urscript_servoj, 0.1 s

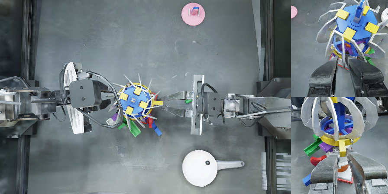R joints -1 -6 57 5 -37 -3, 11 -38 172, 5 97 -25, 100 -5 0, 10. L joints 1 -22 40 18 26 -23, 28 90 216, 12 -72 -68, -99 -17 0, 9. Camera -4 6 721, 6 0 -100, 0 -100 0
servoj([-0.0169, -0.1065, 0.9873, 0.0844, -0.6540, -0.0576]) # right
rq_move(213) # right
servoj([0.0088, -0.3809, 0.6978, 0.3089, 0.4497, -0.4011]) # left
rq_move(216) # left

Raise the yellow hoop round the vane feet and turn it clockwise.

servoj([0.0677, -0.0954, 0.9824, 0.2971, -0.6734, -0.1939]) # right
rq_move(255) # right
rq_move(220) # left
